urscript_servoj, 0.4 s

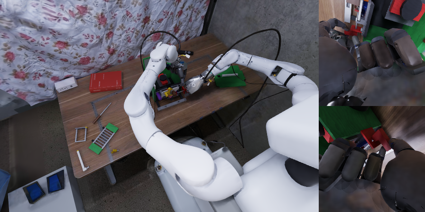R joints -7 -56 -58 -96 -85 58 -12, 502 -122 80, 48 -3 -88, -9 -100 -2, 11, tips -57 -151 228, -59 -172 227, -25 -142 141, -5 -144 132, 11 -151 128. L joints -18 21 75 -73 11 -13 -58, 526 -63 195, -38 26 -89, 73 -51 -46, 47, tips -75 136 217, -76 196 221, -35 149 126, -22 154 116, -3 163 109. Camera 30 341 963, 46 -23 -86, -45 -89 0
servoj([-0.1302, -0.9814, -1.0093, -1.6695, -1.4799, 1.0139, -0.2096]) # right
rq_move(225) # right
set_thumb([-0.057, -0.151, 0.228]) # right
set_index([-0.059, -0.172, 0.227]) # right
set_middle([-0.025, -0.142, 0.141]) # right
set_ring([-0.005, -0.144, 0.132]) # right
set_little([0.011, -0.151, 0.128]) # right
servoj([-0.3061, 0.3716, 1.3175, -1.2746, 0.1907, -0.2338, -1.0125]) # left
rq_move(127) # left
set_thumb([-0.075, 0.136, 0.217]) # left
set_index([-0.076, 0.196, 0.221]) # left
set_middle([-0.035, 0.149, 0.126]) # left
set_ring([-0.022, 0.154, 0.116]) # left
set_little([-0.003, 0.163, 0.109]) # left

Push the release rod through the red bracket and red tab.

servoj([-0.2705, -1.1075, -0.9869, -1.8974, -1.5988, 0.7735, -0.1870]) # right
rq_move(255) # right
set_thumb([-0.058, -0.151, 0.228]) # right
rq_move(120) # left
set_index([-0.076, 0.195, 0.221]) # left
